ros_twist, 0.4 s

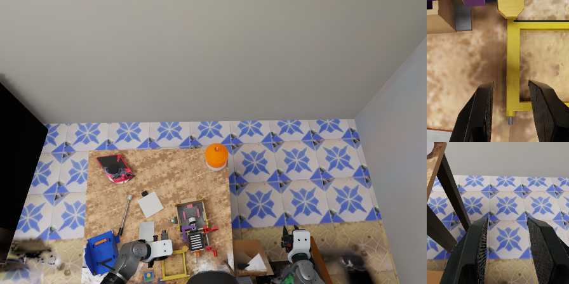R 235 -258 163, 88 1 -48, 1 -100 1, 29. L 186 157 42, 7 -49 -87, -99 -12 -1, 25. Camera 73 13 1146, 44 -3 -90, -3 -100 2

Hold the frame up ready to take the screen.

right_twist: {linear: {x: 0.000, y: 0.000, z: 0.000}, angular: {x: 0.00, y: 0.00, z: 0.00}}
right_gripper: {position: 0.028}
left_twist: {linear: {x: -0.001, y: -0.003, z: -0.010}, angular: {x: -0.01, y: 0.00, z: 0.00}}
left_gripper: {position: 0.025}
